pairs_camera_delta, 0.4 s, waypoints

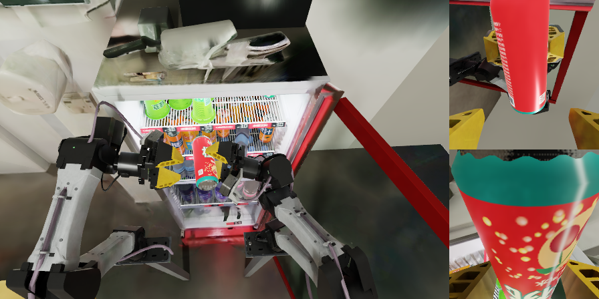R -44 24 628, -97 -23 -11, 24 -63 -74, 54. L -118 47 584, 97 11 22, 24 -60 -76, 75. Camera 852, 0 -54 -84

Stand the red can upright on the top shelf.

R: position x=-3 y=-5 z=-4 rotation rx=+1.9 ry=+0.0 rz=-2.1 grip=-19 | L: position x=+2 y=+2 z=-4 rotation rx=-2.5 ry=+1.6 rz=-0.4 grip=+1
